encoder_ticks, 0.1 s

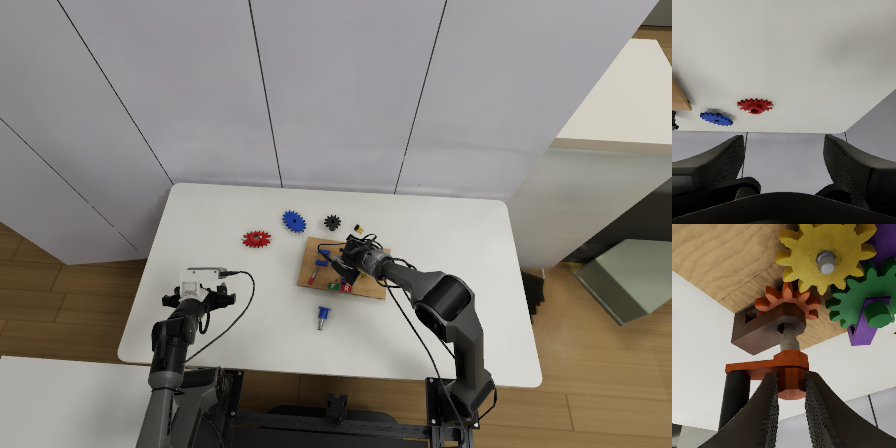R joints 48 117 -78 -39 60 -70, 358 -109 97, 37 -33 -87, 69 72 2, 15. L joints 11 43 -24 -5 33 9, 220 325 185, 68 5 -73, -6 100 1, 69. Camera -95 6 1091, 49 0 -87, 3 -100 1
2597,3382,1155,1603,2727,1249,15,2168,2532,1776,1989,2426,2147,69

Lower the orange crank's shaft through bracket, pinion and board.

2596,3388,1172,1591,2713,1259,0,2168,2532,1776,1989,2426,2147,69
